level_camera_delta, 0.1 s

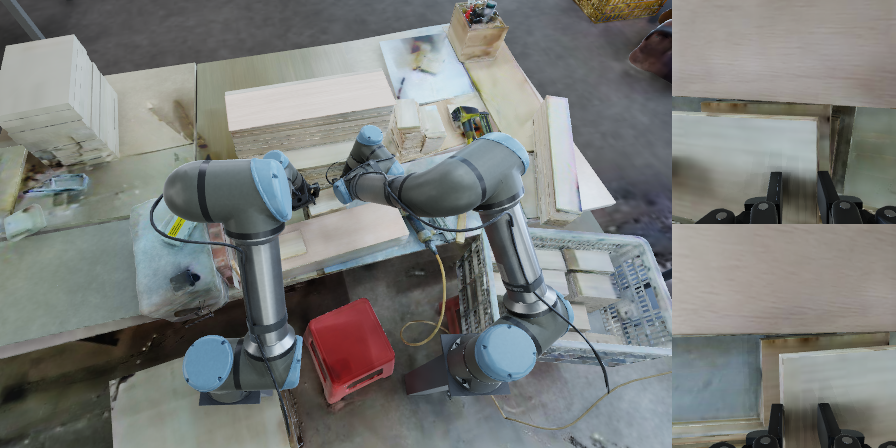R 23 1131 736, -27 96 -10, -90 -29 -32, 26. L -102 1129 695, 27 96 10, -90 29 -32, 26. Camera 1242, 0 88 47, 100 0 0

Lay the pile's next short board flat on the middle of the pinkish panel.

R504483439500501501499 L511484442500502499499
